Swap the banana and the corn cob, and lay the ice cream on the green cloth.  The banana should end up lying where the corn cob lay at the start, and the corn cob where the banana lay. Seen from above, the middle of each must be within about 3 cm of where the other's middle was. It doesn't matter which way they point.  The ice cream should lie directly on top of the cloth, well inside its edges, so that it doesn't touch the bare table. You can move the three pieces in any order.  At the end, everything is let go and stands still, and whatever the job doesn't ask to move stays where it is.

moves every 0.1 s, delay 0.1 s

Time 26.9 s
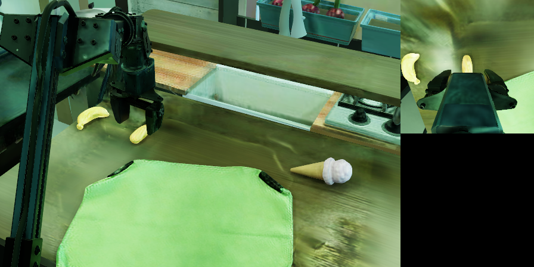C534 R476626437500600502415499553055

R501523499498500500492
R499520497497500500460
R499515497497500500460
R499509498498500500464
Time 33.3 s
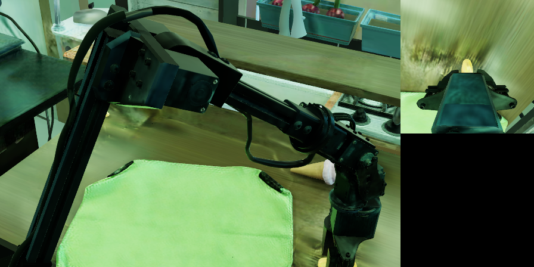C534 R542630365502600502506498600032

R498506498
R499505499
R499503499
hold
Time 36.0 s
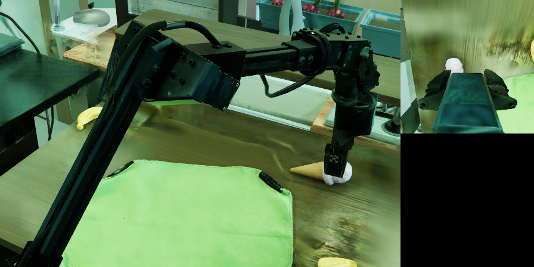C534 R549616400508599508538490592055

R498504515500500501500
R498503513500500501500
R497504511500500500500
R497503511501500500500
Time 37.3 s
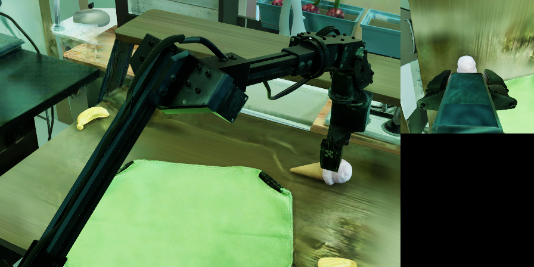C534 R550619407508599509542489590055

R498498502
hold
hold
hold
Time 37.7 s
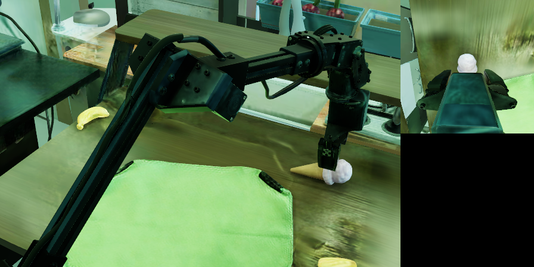C534 R549619408508599509541489591055

hold
R502507499
R504513499
R504522500
R505530500
R503528499
R501524498
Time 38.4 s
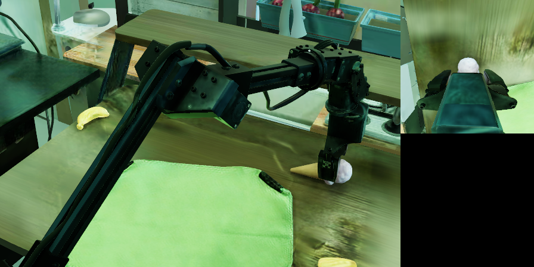C534 R550626409509599509541489591055

R501514498
R500509498
R501506498500500500460
R501505498500500500460
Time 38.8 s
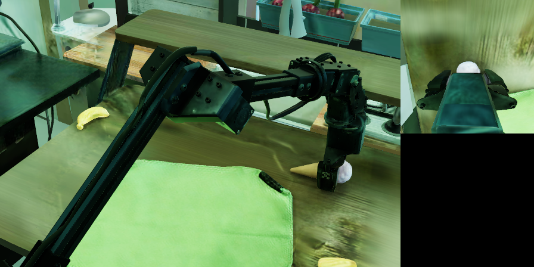C534 R551630409509599509541488591049

R500505498500500500460
R501504498500500500461
R501497499499500500461
R502489500499500500461
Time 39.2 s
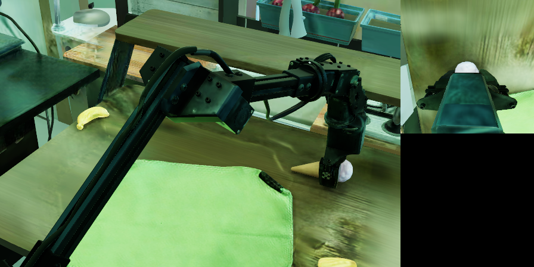C534 R551630409509599509541488591039

R501477500
R500466499
R500474499
R503482501502500498490
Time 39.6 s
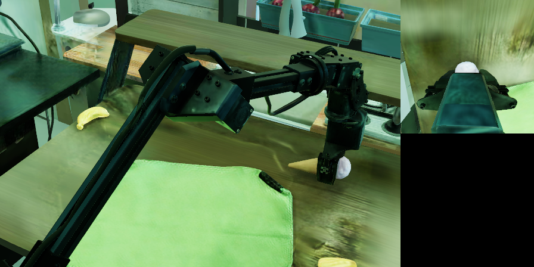C534 R549626408506600506541492591039

R503490501
R502494500
R501494500
R501495500
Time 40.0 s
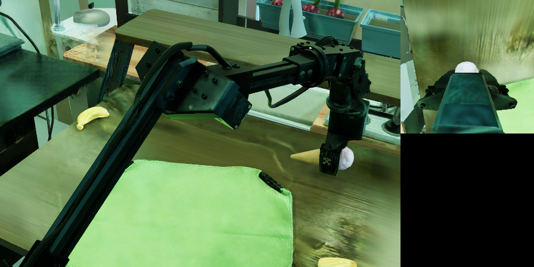C534 R550623408507600507541491591039

R501496500
R501496500
R500497500
hold
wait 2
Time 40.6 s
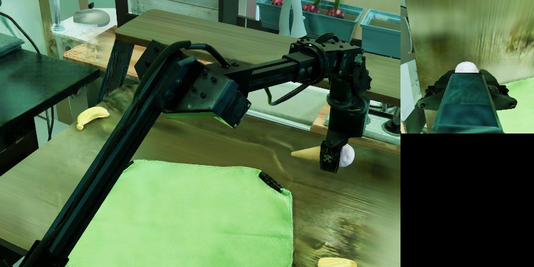C534 R550622408507599508541490591039

hold
R488493495
R476487490
R482486493
R480488494501501499490
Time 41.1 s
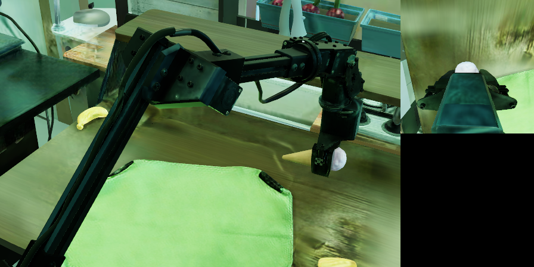C534 R546620405506600506541492591039

R471495491
R463497488
R474493494
R475493494501499500490
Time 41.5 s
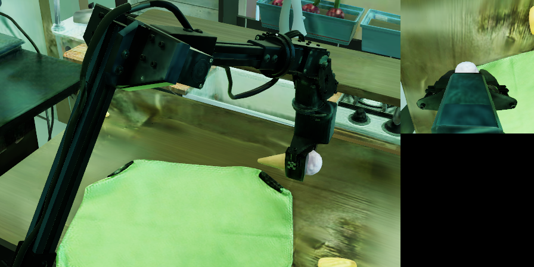C534 R535619400505600506542493590039

R470497491
R464498487
R473496493
R473497494501499500490
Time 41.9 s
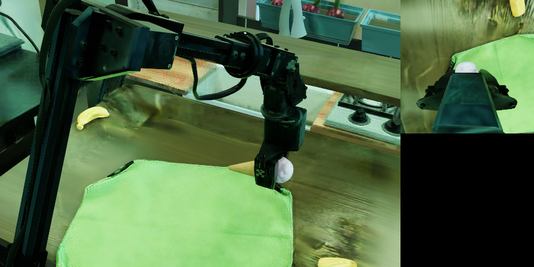C534 R526619395505600505542494590039

R469501491
R464502488
R473500493500499500490
R479507496
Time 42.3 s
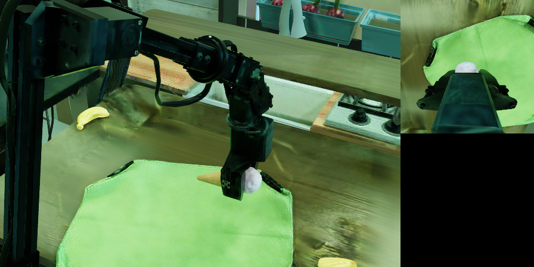C534 R514619390504600504542494591039

R482514496
R482517494500500501490
R485514496
R488510498
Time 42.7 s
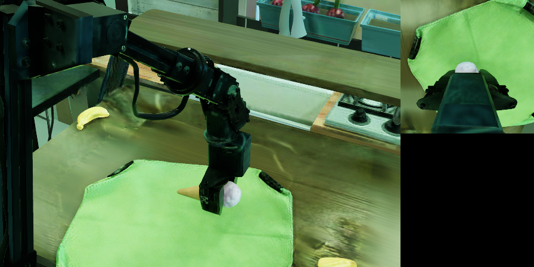C534 R508623388504600505541494591039

R493509500
R496509501
R498510501
R498511500
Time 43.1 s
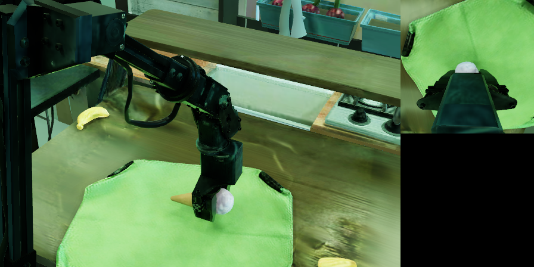C534 R506626387505600506541492591039

R497511500
R497512499
R497510499
R497507499498500502517
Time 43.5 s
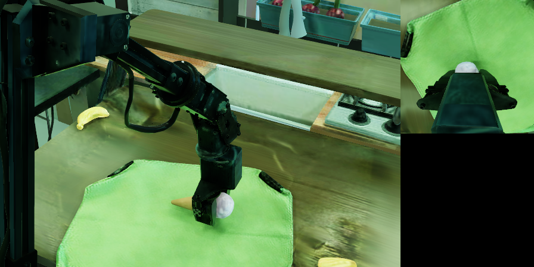C534 R506628388506600507541491591039

R498506500499500502517
R498506500499501501514
R498505500
R498504500
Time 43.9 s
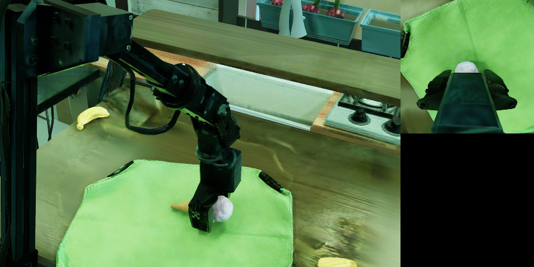C534 R506629388505600506541492591054

R499503500
hold
hold
hold
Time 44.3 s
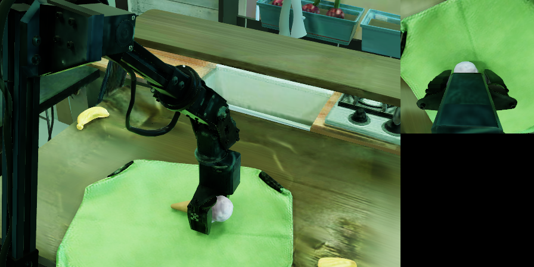C534 R505630387504600506542493591054

R501493502
R502486503
R501479502
R501474502
R502462502
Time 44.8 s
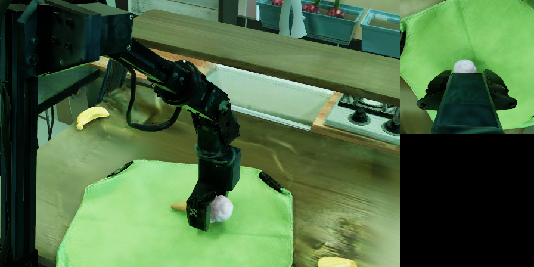C534 R505627387502600503542496591054

R502454502
R497455497503500498500
R492458491503500498500
R494473492
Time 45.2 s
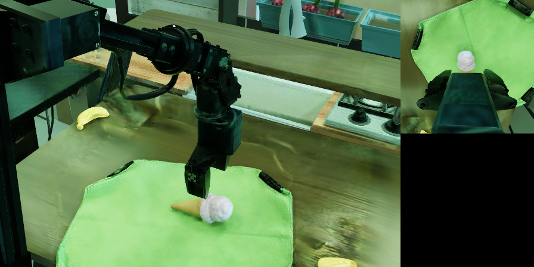C534 R504613386502600504542496590054

R498486497
R500494499
R500496499
R500496499
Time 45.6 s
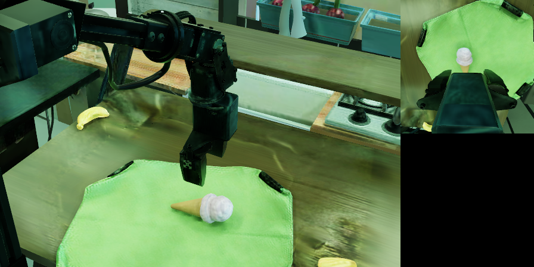C534 R503608386503600506542494590054

R500496499
R500498499
hold
hold
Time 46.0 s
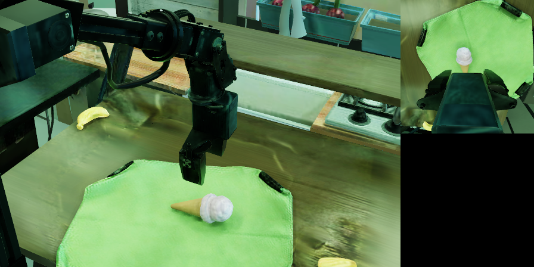C534 R503608385503600506542493590054

hold
hold
hold
hold
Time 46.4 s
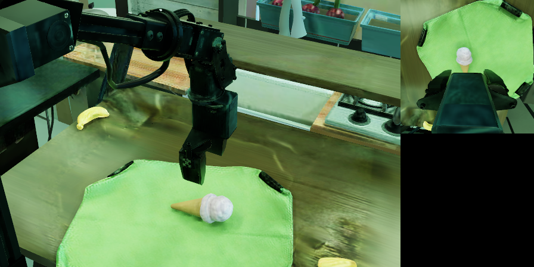C534 R503608385503600506542493590054

hold
hold
hold
hold
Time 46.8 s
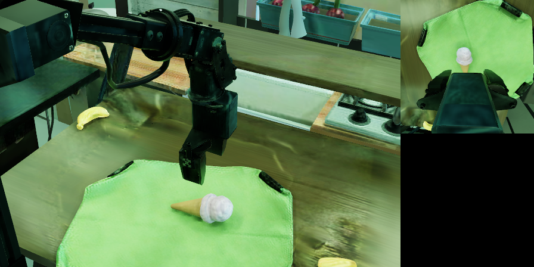C534 R503607385503600506542493590054

hold
hold
hold
hold
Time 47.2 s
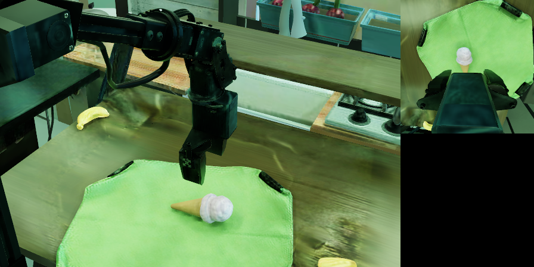C534 R503607385503600506542493590054

done
